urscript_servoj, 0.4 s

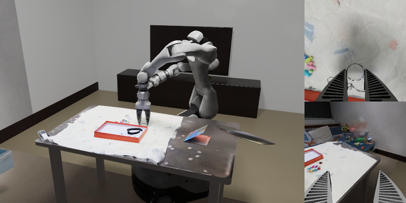R joints -144 3 8 -167 5 -25 7, 354 -244 157, 93 4 -37, 3 -100 -1, 119. L joints -40 30 130 -114 -40 41 -43, 429 100 16, 0 1 -100, -91 42 0, 46. Camera 955 1754 808, -32 -88 -34, -94 34 0
servoj([-2.5097, 0.0575, 0.1376, -2.9146, 0.0796, -0.4335, 0.1276]) # right
rq_move(2) # right
servoj([-0.6941, 0.5199, 2.2675, -1.9919, -0.6917, 0.7169, -0.7567]) # left
rq_move(157) # left

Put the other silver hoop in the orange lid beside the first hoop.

servoj([-0.7215, 0.5282, 2.2604, -2.0019, -0.7011, 0.7159, -0.7759]) # left
rq_move(172) # left
